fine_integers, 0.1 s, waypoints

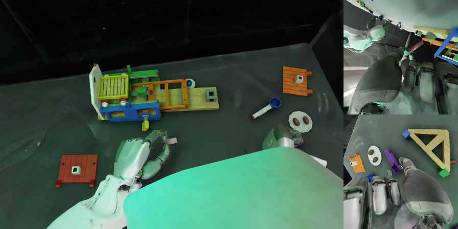R 338 -336 31, 12 -75 -65, -99 -15 -1, 41, tips -50 -70 200, -47 -121 200, -25 -78 97, -5 -81 91, 14 -86 82. L 393 30 106, 39 -80 -46, 89 20 41, 3, tips -40 88 190, -41 99 190, -27 76 99, -5 78 94, 13 84 84. Camera 159 60 799, 41 -7 -91, -17 -98 0
33766,-33576,3058,18535,-15978,8578,4075,-4971,-6969,19992,-4740,-12075,20039,-2521,-7801,9688,-465,-8089,9150,1356,-8626,8166,39309,3034,10583,14799,14474,-4014,336,-4034,8756,18969,-4128,9861,18967,-2651,7611,9855,-547,7843,9396,1283,8424,8393

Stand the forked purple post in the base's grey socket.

33833,-33840,2745,18530,-15974,8588,4136,-4930,-7049,19977,-4739,-12074,20039,-2524,-7806,9683,-465,-8089,9150,1356,-8626,8166,39336,3038,10554,14777,14495,-4055,0,-4036,8750,18970,-4131,9870,18972,-2651,7611,9855,-547,7843,9395,1277,8435,8384
